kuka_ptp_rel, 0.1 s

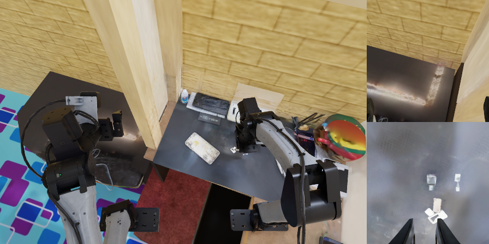R joints 10 90 56 -52 0 96, 271 -186 48, 7 1 -100, -100 -6 -7, 21. L joints 18 52 65 -48 15 9, 274 271 299, 83 -1 -55, 0 -100 1, 98. Camera -12 33 868, 42 1 -91, 0 -100 -1

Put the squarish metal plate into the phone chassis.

R: PTP_REL {A1 0.10, A2 0.43, A3 -0.16, A4 0.30, A5 0.14, A6 0.28}
R: GRIP(20.0)
